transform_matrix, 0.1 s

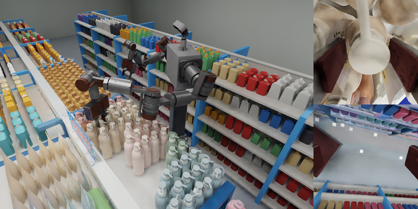R 405 -427 99, 29 3 -96, 60 -79 16, 84. L 625 393 213, -1 1 -100, 62 79 0, 42. Base. Camera 504 1306 932, -19 -80 -56, -97 23 0
right matrix: 0.749 0.596 0.290 0.405 0.616 -0.787 0.028 -0.427 0.245 0.158 -0.957 0.099; gripper: 0.084
left matrix: -0.787 0.617 -0.008 0.625 0.617 0.787 0.007 0.393 0.011 0.000 -1.000 0.213; gripper: 0.042
base: 0.000 0.000 0.000

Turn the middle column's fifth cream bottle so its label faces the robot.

right matrix: 0.749 0.595 0.290 0.405 0.616 -0.788 0.027 -0.427 0.244 0.158 -0.957 0.099
left matrix: -0.791 0.612 -0.008 0.625 0.612 0.791 0.008 0.393 0.011 0.001 -1.000 0.212; gripper: 0.022
